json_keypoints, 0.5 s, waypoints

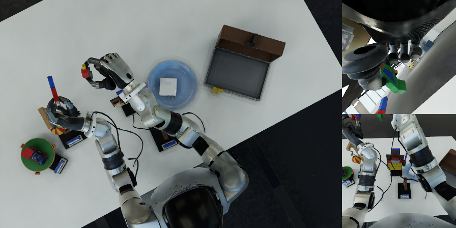R 426 107 371, 34 92 -19, -89 24 -39, 26, tips -5 -71 136, -6 -111 134, 5 -76 88, 19 -80 86, 30 -85 75. L 402 215 343, 78 -22 58, 5 95 30, 11, tips 0 83 132, -3 107 131, 7 79 84, 22 81 85, 36 82 77. Camera 183 -22 1339, 6 -3 -100, -40 -92 0
{"right": {"points": [385.8, -3.9, 394.8, 446.8, 101.0, 380.4, 406.1, 112.1, 362.5], "thumb": [-5.5, -71.1, 135.9], "index": [-6.1, -110.6, 133.7], "middle": [5.1, -76.0, 87.5], "ring": [19.3, -79.6, 85.6], "little": [30.3, -84.8, 75.2]}, "left": {"points": [307.7, 241.3, 272.9, 402.4, 229.7, 347.2, 400.9, 200.2, 338.1], "thumb": [0.1, 82.9, 131.9], "index": [-2.7, 107.4, 131.5], "middle": [6.7, 78.7, 84.4], "ring": [21.6, 81.0, 84.6], "little": [35.6, 81.8, 77.0]}}

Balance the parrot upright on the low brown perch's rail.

{"right": {"points": [367.4, 33.3, 412.7, 404.6, 147.8, 413.1, 386.8, 151.8, 404.8], "thumb": [-5.5, -70.9, 135.9], "middle": [5.1, -75.9, 87.7], "little": [30.3, -84.9, 75.1]}, "left": {"points": [325.2, 210.9, 280.5, 420.4, 194.2, 352.3, 419.4, 175.1, 346.3], "thumb": [0.1, 82.6, 132.0], "little": [35.6, 81.9, 76.9]}}
